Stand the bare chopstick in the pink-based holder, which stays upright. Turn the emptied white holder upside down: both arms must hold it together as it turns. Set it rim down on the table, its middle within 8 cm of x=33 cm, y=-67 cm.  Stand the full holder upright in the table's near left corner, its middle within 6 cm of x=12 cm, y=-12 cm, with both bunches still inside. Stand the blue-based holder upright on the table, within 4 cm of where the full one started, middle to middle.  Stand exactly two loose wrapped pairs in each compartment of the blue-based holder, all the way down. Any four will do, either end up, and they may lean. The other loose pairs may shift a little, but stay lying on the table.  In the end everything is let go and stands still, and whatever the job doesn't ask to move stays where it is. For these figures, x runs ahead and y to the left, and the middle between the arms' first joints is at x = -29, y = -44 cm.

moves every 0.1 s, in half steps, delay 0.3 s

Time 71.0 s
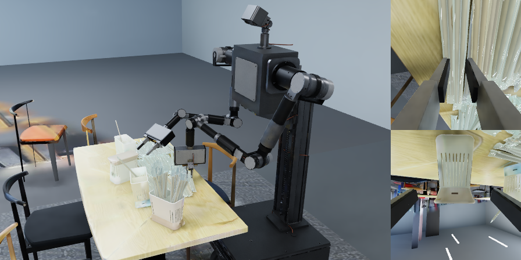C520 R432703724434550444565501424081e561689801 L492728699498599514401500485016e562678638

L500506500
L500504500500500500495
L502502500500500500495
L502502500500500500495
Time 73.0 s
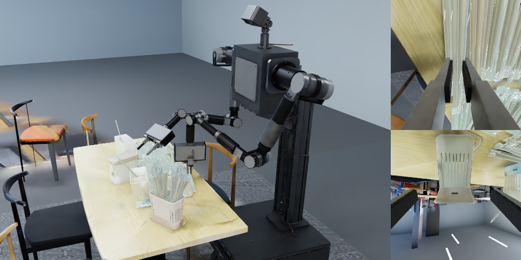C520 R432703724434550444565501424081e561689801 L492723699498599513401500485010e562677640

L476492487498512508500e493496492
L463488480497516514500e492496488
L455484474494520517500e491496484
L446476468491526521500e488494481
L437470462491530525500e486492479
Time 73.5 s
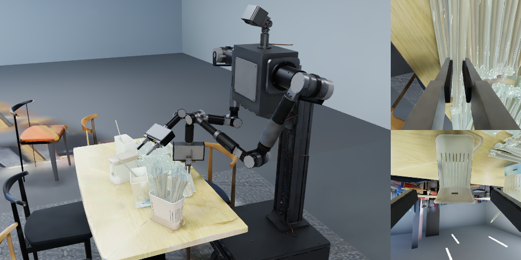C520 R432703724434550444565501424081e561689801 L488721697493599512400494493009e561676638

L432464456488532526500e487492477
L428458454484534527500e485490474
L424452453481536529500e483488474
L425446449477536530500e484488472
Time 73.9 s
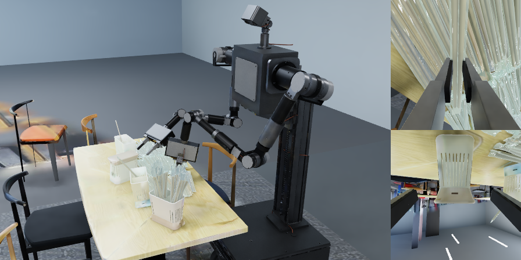C520 R432703724434550444565501424081e561689801 L474715689477597508405476518009e558675634

L426440447475538529500e482486469
L426434447471538529500e482484469
L426428445469536530500e482484471
L432424446467536528500e484484470
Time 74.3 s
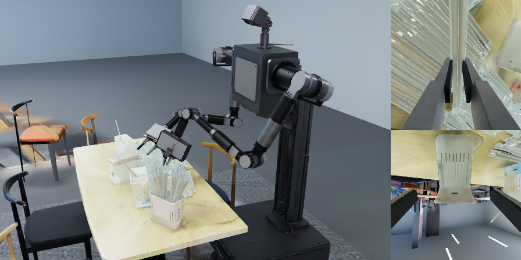C520 R432703724434550444565501424081e561689801 L458703678458591502422462550009e555672628

L438422448466534525500e484482472
L441420452464532525500e483482474
L449422454464528523500e485482474
L456426458465524519500e487484477
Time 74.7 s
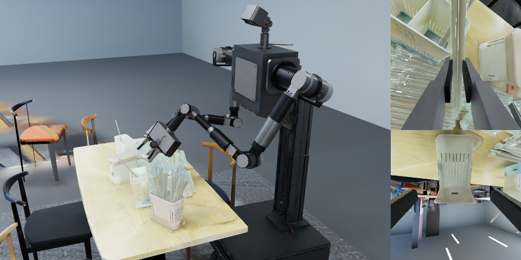C520 R432703724434550444565501424081e561689801 L442687667439579495449465578009e551669622

L461432463468522517500e488486479
L468436468472520516500e492488482
L475446472475516513500e491488484
L480456479479512510500e492488488
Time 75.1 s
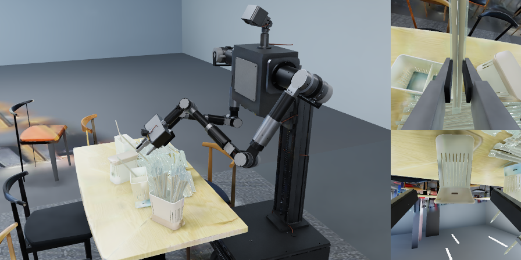C520 R432703724434550444565501424081e561689801 L432671658426566490471482594009e548665617

L485468484484506507500e493492492
L492482492491504504500e497496495
L498492498e498498498
hold
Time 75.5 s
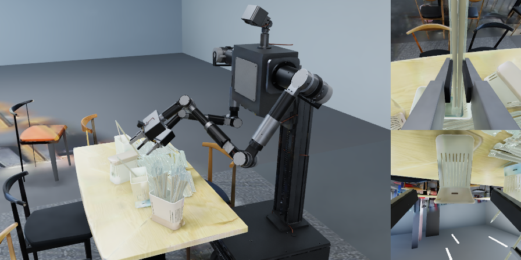C520 R432703724434550444565501424081e561689801 L428661653420558487481496598010e547663614

hold
hold
hold
L496524499e509510504
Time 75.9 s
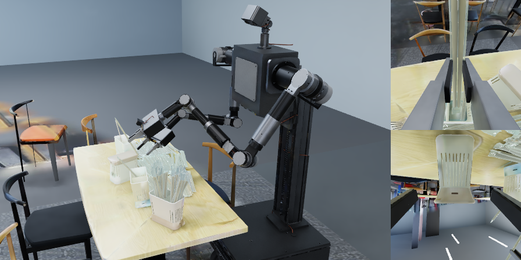C520 R432703724434550444565501424081e561689801 L427660652419557487482497598010e548665614

L495584497502496500500e537536510
L502652498e566558516
L519690506e584568518
L534680514498502498500e580558517
L532622513e555536512
L515550505e521514507
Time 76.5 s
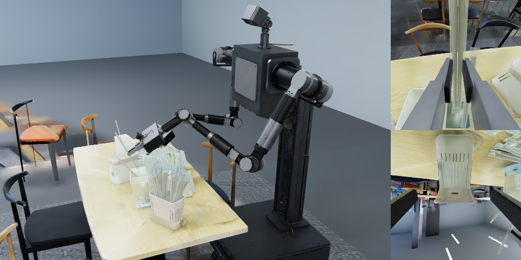C520 R432703724434550444565501424081e561689801 L427686653418556486481496598010e557672616

L502508500
hold
hold
hold
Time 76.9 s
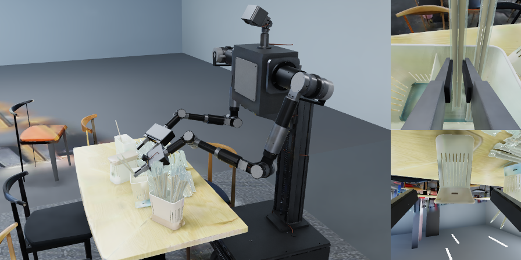C520 R432703724434550444565501424081e561689801 L431702654419557486482497598010e566678618

L500500500500500498514
L500500502500500498508
hold
hold
hold
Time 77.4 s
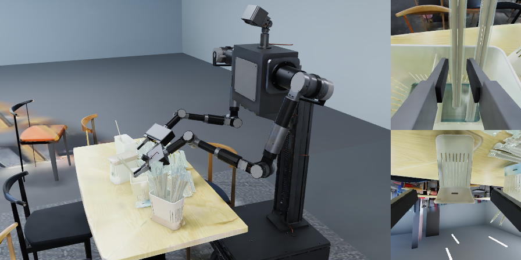C520 R432703724434550444565501424081e561689801 L431702654419557487482497598019e566678618

hold
hold
hold
hold
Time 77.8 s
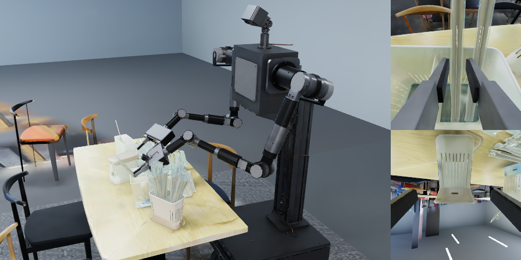C520 R432703724434550444565501424081e561689801 L431702654419557487482497598018e564677617

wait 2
L504492499504496499500e495496493
L514472501522486494500e478484477
L528450504537476490500e462468459
L543440507540472484500e451456451
L555442512537472481500e449452450
L555452510528476484500e458456456
L538470504514486491500e475472472
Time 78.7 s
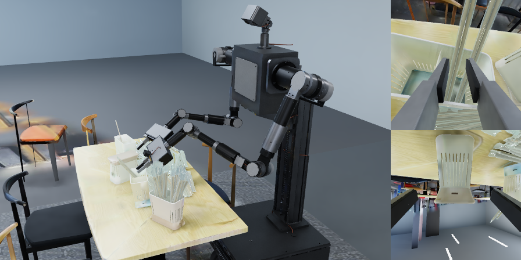C520 R432703724434550444565501424081e561689801 L438694655427568489464476590018e559672611

L514488501e492490488
hold
hold
hold
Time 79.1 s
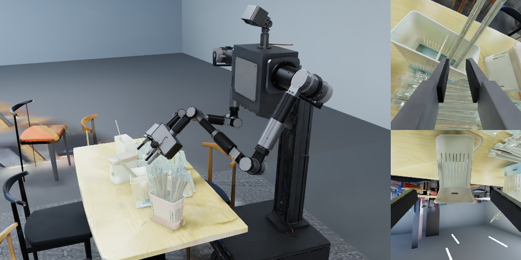C520 R432703724434550444565501424081e561689801 L446687657434574490451467581018e553666605

hold
L503506503502498498500e502502500
L514522509511492494500e506508510
L531540519519482486500e510516521
L547558531527472479500e513522534
L559568541532466476500e520528539
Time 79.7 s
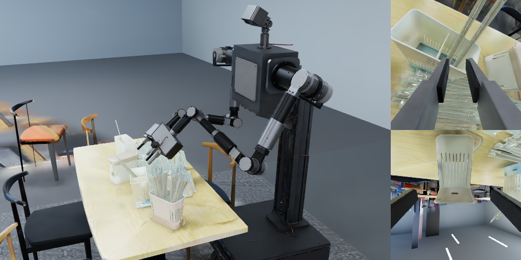C520 R432703724434550444565501424081e561689801 L447689657435576491448465578018e553667606

L571578550535462473500e525530544
L582578557535456469500e528532549
L591574561532454464500e529530553
L593568563530454464500e529528553
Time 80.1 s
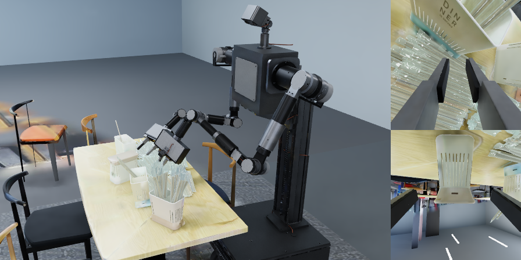C520 R432703724434550444565501424081e561689801 L460704666452588496424461552018e557672614

L593560563526454465500e532526552
L591550561522458466500e530522550
L582538557519464469500e527518545
L568528545514470472500e523514538
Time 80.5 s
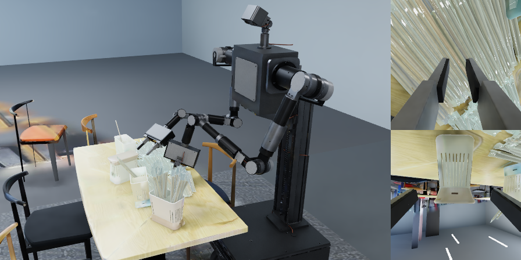C520 R432703724434550444565501424081e561689801 L480719679478597505403477511018e563677624

L552518534509478479500e516508528
L530508521505488489500e509504516
L510504508e503502507
hold
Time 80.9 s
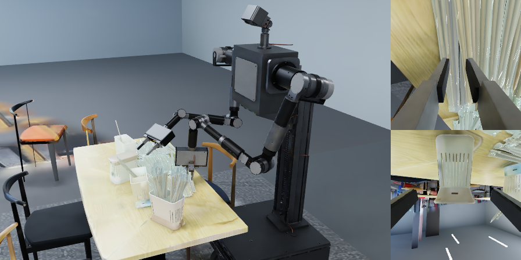C520 R432703724434550444565501424081e561689801 L495725688496599512401497486018e567680632

hold
hold
hold
L508510502
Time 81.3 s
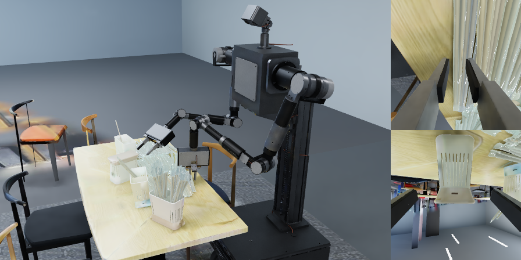C520 R432703724434550444565501424081e561689801 L497726690497599513401499485018e569681633

L514518501500502500500
L514520501
L512516501
L506514499
L502514500
L508508502
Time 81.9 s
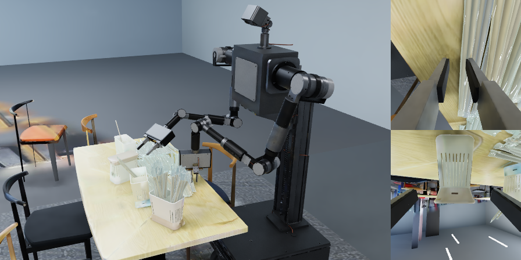C520 R432703724434550444565501424081e561689801 L500730690498599513401500485018e571682633

L514502501
L512502501
L512504501
L514502501
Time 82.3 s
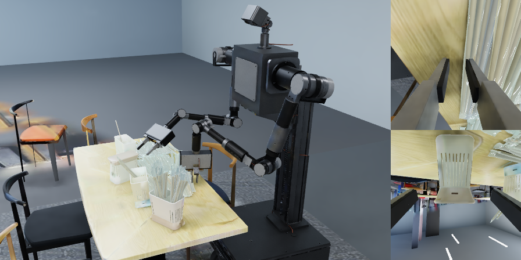C520 R432703724434550444565501424081e561689801 L500730691496599514401498485017e572683633

L512502501
L508496500
L504486499e505502513
L494482499e497498516
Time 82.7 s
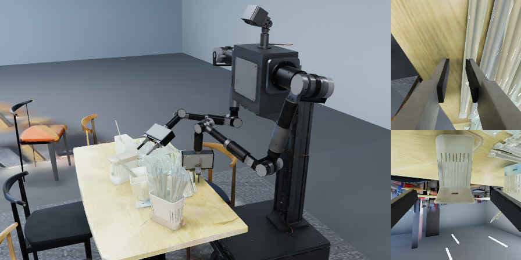C520 R432703724434550444565501424081e561689801 L502730691496599514401498486017e574684633

L484480501
L486486499
L494494499
hold
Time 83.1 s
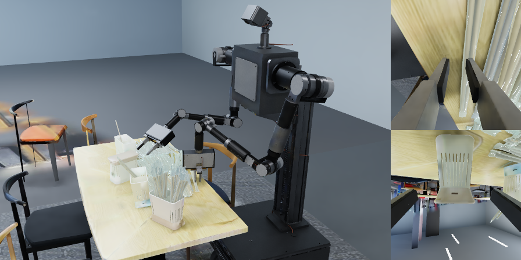C520 R432703724434550444565501424081e561689801 L502728690498599513401500485017e574684634

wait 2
L494510499
L490520500
L494514499
L500512498
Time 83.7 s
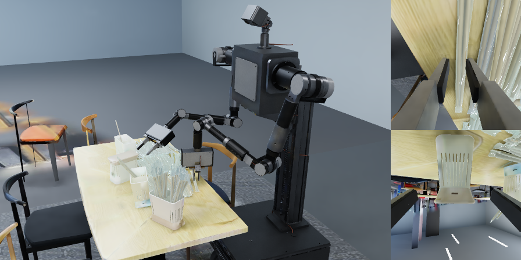C520 R432703724434550444565501424081e561689801 L501728690498599513401500486017e573683634

L500516500
L500514500
L500508500
L500504500500500500495
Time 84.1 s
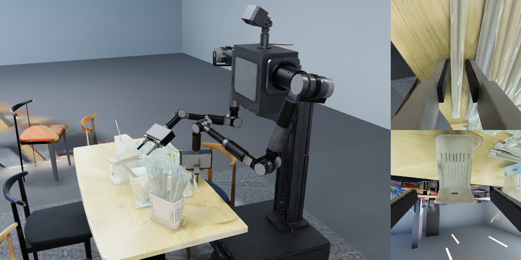C520 R432703724434550444565501424081e561689801 L500731690498599513401500486017e572683634

L502502500500500500495
L506504501500500498494
L502498498500500500494
L504502499500500500495
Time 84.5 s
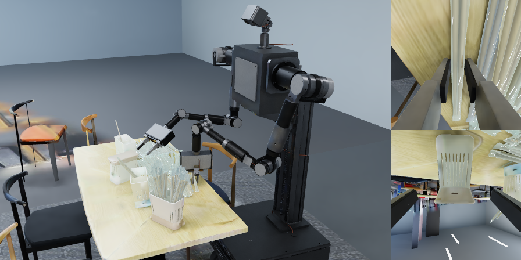C520 R432703724434550444565501424081e561689801 L500731690498599513401500486014e573683634

L502500498500500500495
L500500498500500500495
L500490500500500500506
L502478500
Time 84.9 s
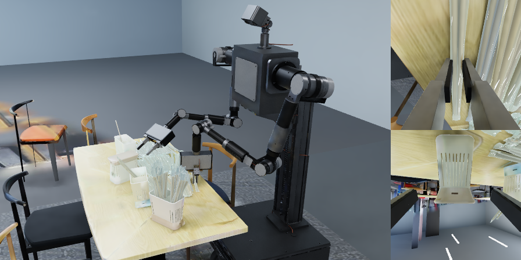C520 R432703724434550444565501424081e561689801 L500731690497599514401499486009e573683634

L500472500
L498472502
L498472502
L500472500
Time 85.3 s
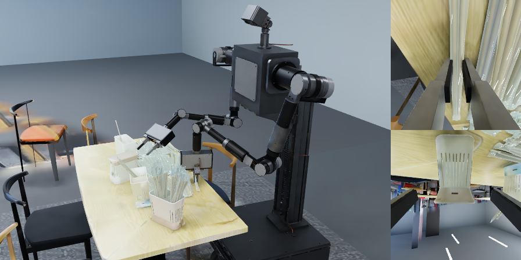C520 R432703724434550444565501424081e561689801 L501728690498599513401500486009e572683634

L500482500
L500494502
hold
hold
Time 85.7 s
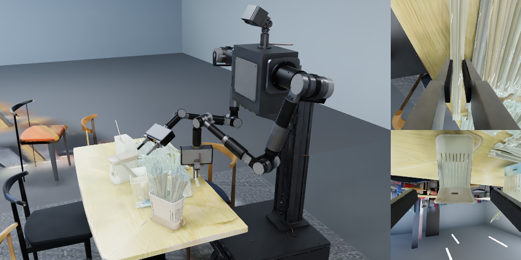C520 R432703724434550444565501424081e561689801 L500723690498599513401500486009e571682635

hold
L495498497e496498499
L480494488497506505500e491496496
L462490475491512512500e486494489
L449484462488518518500e479490483
L433474451485524521500e475486476
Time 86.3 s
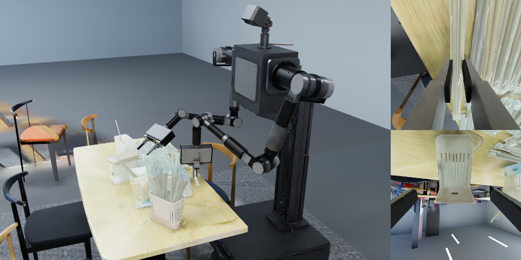C520 R432703724434550444565501424081e561689801 L499722689496599512401498488010e569681634

L420466444480528524500e469482475
L412456436476532527500e465478472
L405446428472534527500e462476467
L400434425467536528500e460472467
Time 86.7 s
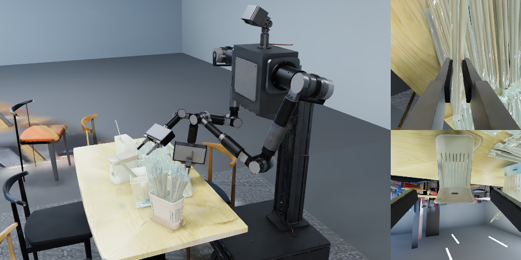C520 R432703724434550444565501424081e561689801 L484716679482598503402482507010e564678630

L398422423463536529500e461468465
L402414421461536526500e461466463
L404404422458534526500e461464465
L412398426454532523500e463462465
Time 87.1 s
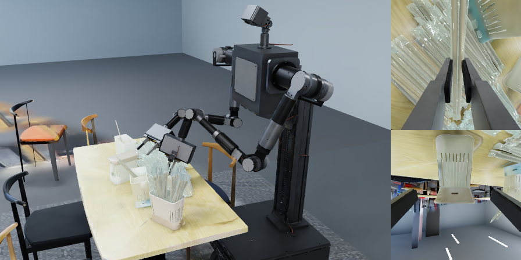C520 R432703724434550444565501424081e561689801 L463702663460591487414468540010e556673623

L421394430455530519500e464462468
L428394435455528517500e468464468
L437398443456524515500e471466471
L449404450460518514500e477468474
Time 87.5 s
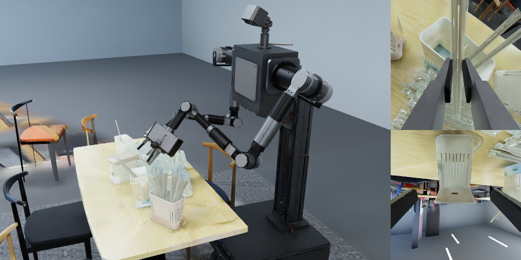C520 R432703724434550444565501424081e561689801 L443680647440575472435474571010e548665616

L460416459465516511500e480472477
L468432468472512508500e485476482
L478450477480508506500e488482489
L488472487489504502500e493490494
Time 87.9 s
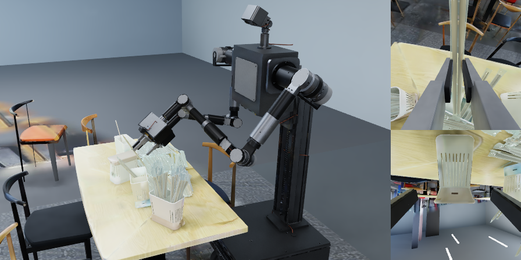C520 R432703724434550444565501424081e561689801 L432660636428558462449493586010e543659611

L497490495e496494499
hold
hold
hold
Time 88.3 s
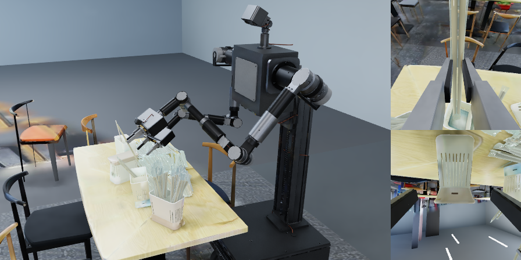C520 R432703724434550444565501424081e561689801 L429653633425553459453501588010e541656609

hold
L498524498e511514505
L497584497500498502500e539548517
L504650501e571580532
L521690509e591590542
L534680514e590578540
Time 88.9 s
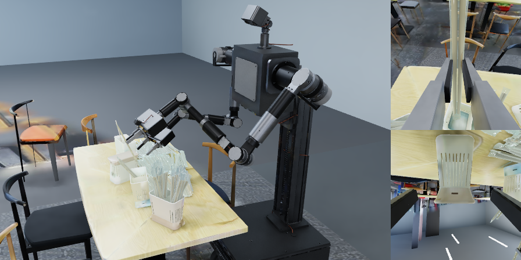C520 R432703724434550444565501424081e561689801 L427659632424550458452500588010e546661611

L532624513501502496500e563550528
L517550508e526520512
L506510501
hold
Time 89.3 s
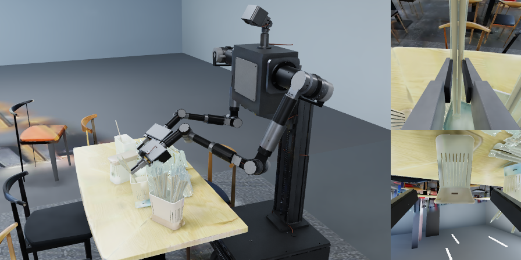C520 R432703724434550444565501424081e561689801 L432694634425552459453501588010e560674617

hold
hold
L500500500500500500514
L500500500500500500508
hold
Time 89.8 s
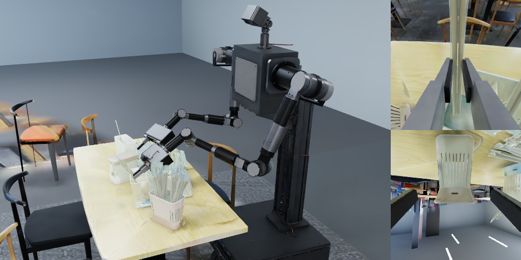C520 R432703724434550444565501424081e561689801 L433695634425552459453501588010e562676618

hold
hold
hold
hold
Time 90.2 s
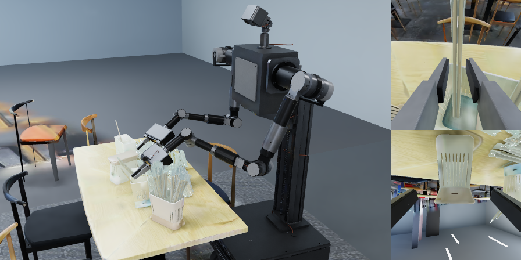C520 R432703724434550444565501424081e561689801 L433695634425552459453501588018e562676618

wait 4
L505494503506496499500e495496497
L518480510521488498500e483486486
L536466524537482498500e471476471
L554460534542478495500e465468462
L565462539539480490500e465466462
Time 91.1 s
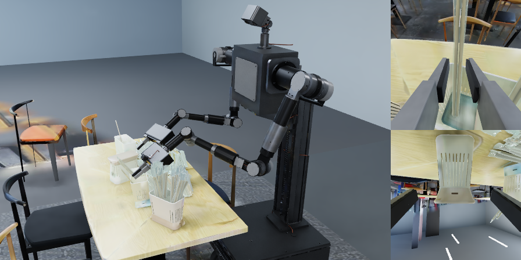C520 R432703724434550444565501424081e561689801 L435693635427556460448494585018e560674616

L562468536531486490500e472470467
L542480522518492494500e484480480
L515492507e493492492
hold
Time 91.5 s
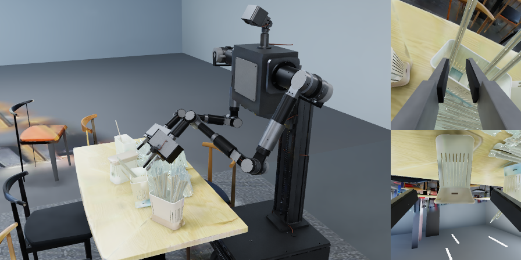C520 R432703724434550444565501424081e561689801 L449686643437571468435474571018e555669610

hold
hold
hold
L505508505502498498500e501502504
